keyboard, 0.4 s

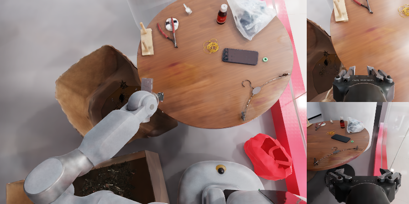R 548 854 111, -19 60 78, 97 -1 25, 102. L -139 949 313, 4 90 43, 99 1 -12, 36. Camera 1040, -16 95 27, 99 16 0

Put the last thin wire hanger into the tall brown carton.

L> d110 r3 s14 e8
